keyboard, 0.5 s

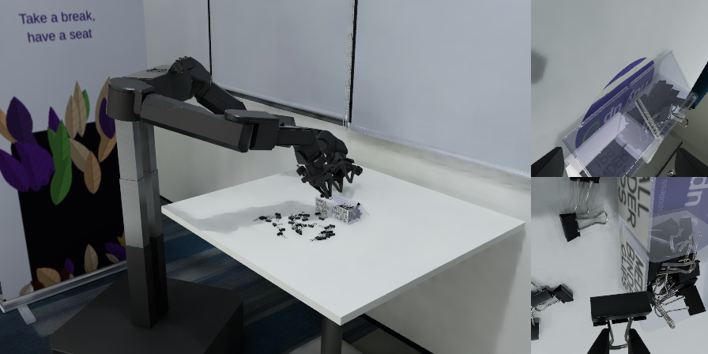R 208 704 1755, 43 90 1, 74 -35 57, 10. L 293 744 1950, 13 56 -82, 50 -75 -44, 60. Camera 802, 0 34 94, 100 0 0

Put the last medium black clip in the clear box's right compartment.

R> d34 r6 w1 i3 q8 l10 x9
